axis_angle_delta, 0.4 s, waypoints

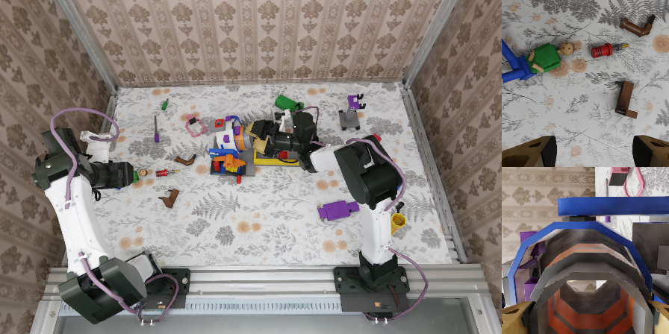R 415 24 121, 30 94 -16, -2 -17 -99, 64. L 235 372 218, 48 -9 -87, 0 -99 11, 47. Camera -158 1 948, 49 3 -87, 0 -100 -3

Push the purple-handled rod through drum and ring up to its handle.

right position: 0.1 0.1 0.6; rotation: -0.21 -0.98 0.05 0.6; gripper: 2.3
left position: 0.0 -0.1 -0.1; rotation: 0.36 -0.28 0.89 0.4; gripper: 4.7
